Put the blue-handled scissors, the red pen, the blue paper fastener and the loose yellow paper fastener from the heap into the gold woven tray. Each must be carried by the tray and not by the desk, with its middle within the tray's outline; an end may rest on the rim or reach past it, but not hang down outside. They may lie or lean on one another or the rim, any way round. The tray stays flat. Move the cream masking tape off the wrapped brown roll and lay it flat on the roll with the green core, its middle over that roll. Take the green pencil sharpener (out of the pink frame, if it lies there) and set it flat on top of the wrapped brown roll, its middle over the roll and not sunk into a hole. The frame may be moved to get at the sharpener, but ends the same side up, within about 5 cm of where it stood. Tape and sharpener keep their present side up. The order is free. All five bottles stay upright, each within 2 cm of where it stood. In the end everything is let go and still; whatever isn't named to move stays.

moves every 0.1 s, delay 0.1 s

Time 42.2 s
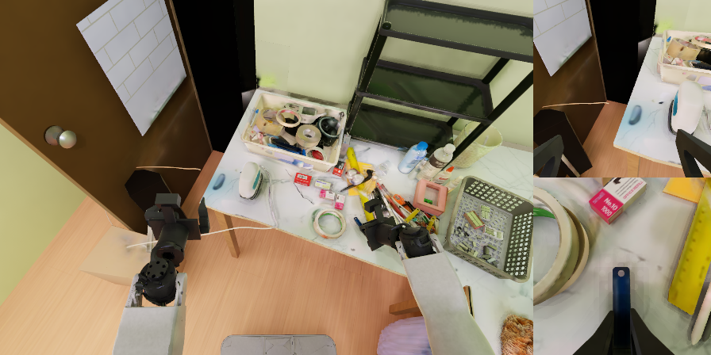C558 R578704329474581552590501543013e591651192 L449651327498533594600503501090e457646167 E500558

R532476492
R532480489
R531486487
R532489487e515493488
R533492486e513492487
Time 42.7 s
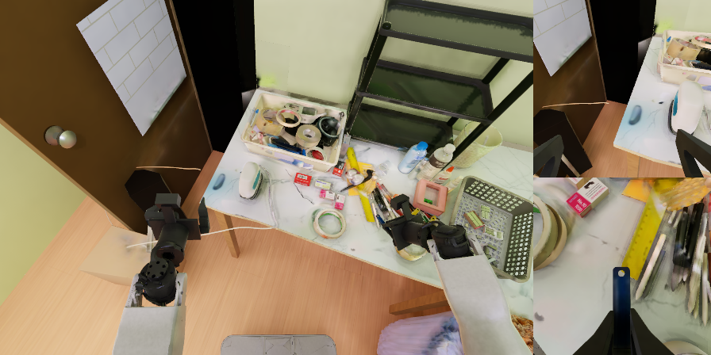C558 R593694325475581552590500543013e601647188 L449651327498533594600503501090e457646167 E500558

R533492485
R531493483
R532492483
R532492483
R531492482
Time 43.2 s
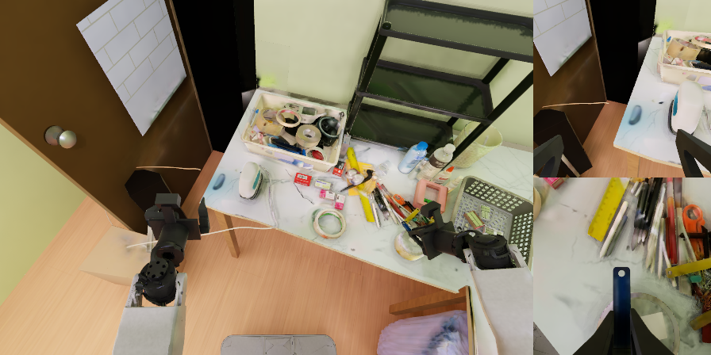C558 R609690318476582552591500542013e607643182 L449651327498533594600503501090e457646167 E500558

R530493480
R530493480
R529493479
R528492479
R528494477
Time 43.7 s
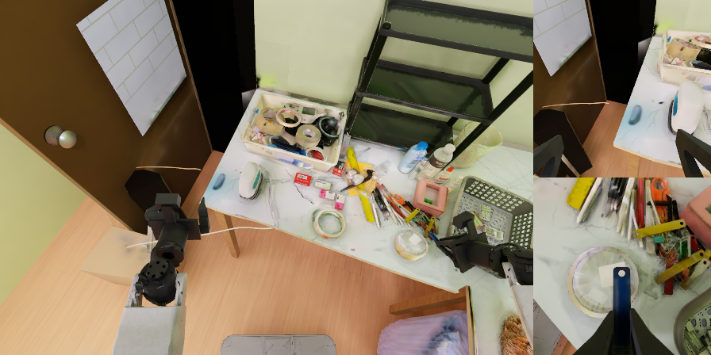C558 R626686307476582552591500542013e614637173 L449651327498533594600503501090e457646167 E500558

R527495477
R526498476
R526500475
R527502474
R527502473
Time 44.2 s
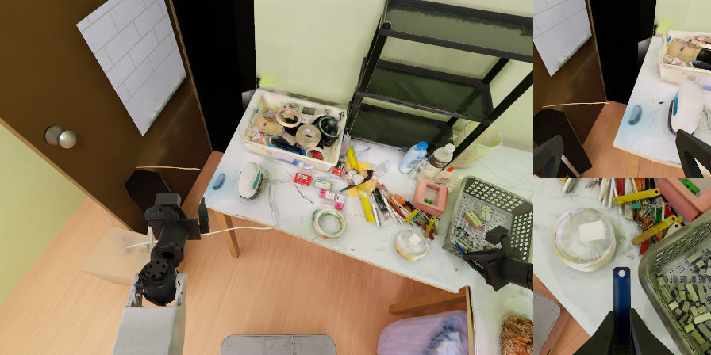C558 R638684297476581553591500542013e617632166 L449651327498533594600503501090e457646167 E500558

R526502473
R525502473
R524504472
R524504472
R524504471e494496488
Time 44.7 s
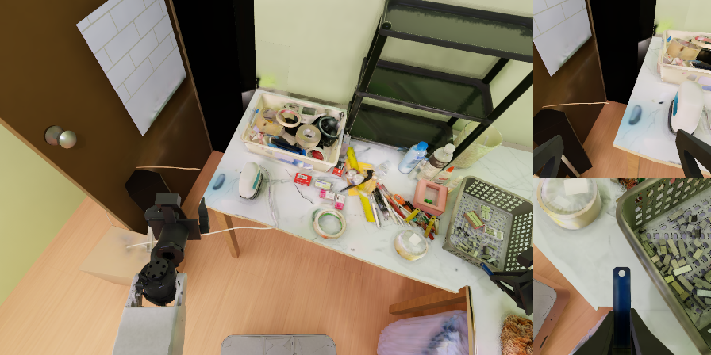C558 R652685283476582553591500543012e618626158 L449651327498533594600503501090e456646167 E500558

R523504471e491498489
R522505471
R520505471
R521505468
R522503469e489502492
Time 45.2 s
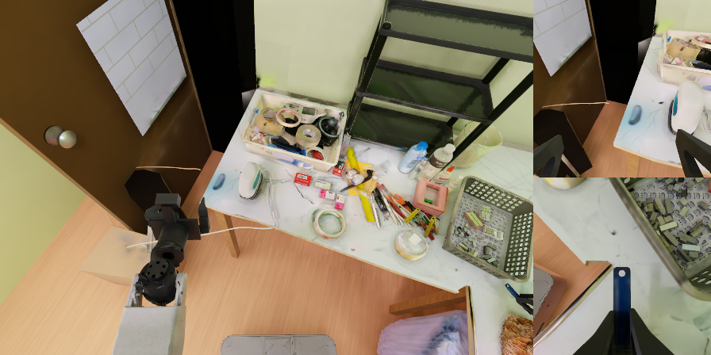C558 R663687269475582552590500543012e616624153 L449651327498533594600503501090e456646167 E500558

R522503469e486505495
R519505471
R518504471
R518503470e490503496
R521502468e488506498
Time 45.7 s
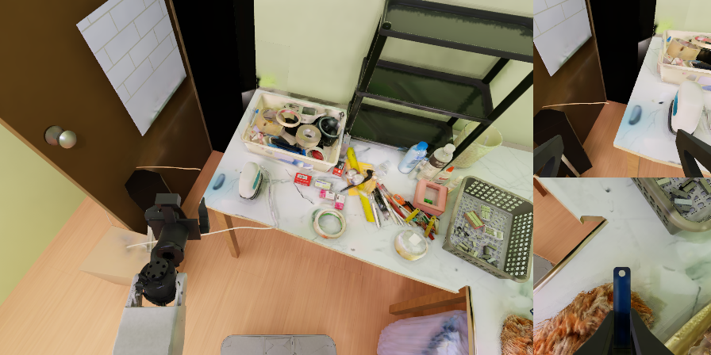C558 R672688256475582552590500543013e613624150 L449651327498533594600503501090e456646167 E500558

R520503470
R515505471
R516503470e492504499
R518505467e491507502
R519507469
